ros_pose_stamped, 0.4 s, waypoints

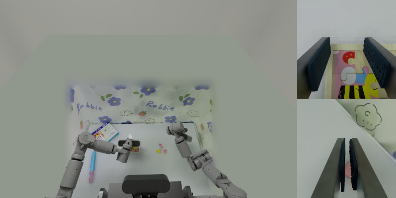R 521 -353 110, 27 -60 -75, -71 -65 26, 4. L 536 109 29, 57 -1 -82, -4 -100 -2, 38. Camera -101 11 1239, 68 -4 -74, -3 -100 2
right_pose: {position: {x: 0.5207, y: -0.3534, z: 0.1096}, orientation: {x: 0.874, y: -0.337, z: 0.249, w: 0.247}}
right_gripper: {position: 0.0045}
left_pose: {position: {x: 0.5363, y: 0.1094, z: 0.0293}, orientation: {x: -0.955, y: 0.019, z: -0.296, w: 0.003}}
left_gripper: {position: 0.0383}

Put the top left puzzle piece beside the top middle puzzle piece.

right_gripper: {position: 0.0037}
left_pose: {position: {x: 0.5355, y: 0.1142, z: 0.0248}, orientation: {x: -0.955, y: 0.016, z: -0.296, w: 0.002}}
left_gripper: {position: 0.0373}
